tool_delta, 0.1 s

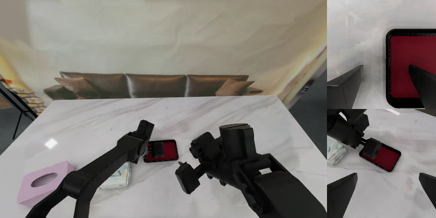R 87 411 202, -42 70 58, 81 0 58, 85. L -99 596 314, -3 91 41, 100 -1 8, 64. Camera 617, -1 70 71, 100 1 0

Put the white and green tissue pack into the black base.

R500500500500500500501 L501500483500500499522
